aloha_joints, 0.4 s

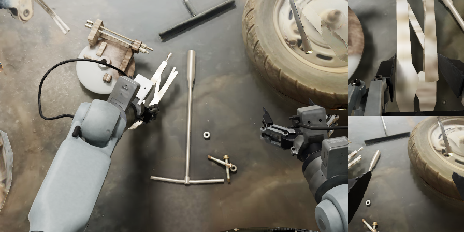R joints -87 70 23 115 19 -28 6, 423 -208 272, 80 13 -58, 14 -99 -3, 92. L joints 46 -81 -6 -61 4 34 19, 513 81 53, 43 -28 -86, -56 -83 -1, 49. Camera 125 31 1234, 28 -1 -96, -4 -100 0
[0.809, -1.413, -0.113, -1.062, 0.062, 0.597, 0.325, 0.54, -1.513, 1.214, 0.407, 2.000, 0.329, -0.483, 0.100, 1.00]

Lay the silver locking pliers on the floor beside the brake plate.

[0.768, -1.490, -0.105, -0.945, -0.063, 0.567, 0.142, 0.06, -1.513, 1.214, 0.407, 2.000, 0.329, -0.483, 0.100, 1.00]
